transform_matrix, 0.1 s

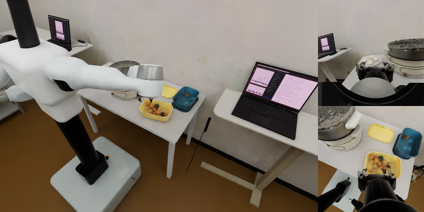R 424 -260 142, 30 9 -95, 44 -90 5, 73. L 353 321 195, 94 22 -26, 17 -97 -17, 89. Camera -252 -836 913, 61 42 -68, 57 -82 0
right matrix: 0.846 0.440 0.302 0.424 0.433 -0.896 0.094 -0.260 0.312 0.052 -0.949 0.142; gripper: 0.073
left matrix: 0.287 0.174 0.942 0.353 -0.120 -0.969 0.216 0.321 0.950 -0.175 -0.257 0.195; gripper: 0.089

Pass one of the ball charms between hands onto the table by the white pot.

right matrix: 0.932 0.313 0.184 0.439 0.319 -0.948 -0.002 -0.305 0.174 0.060 -0.983 0.148; gripper: 0.066
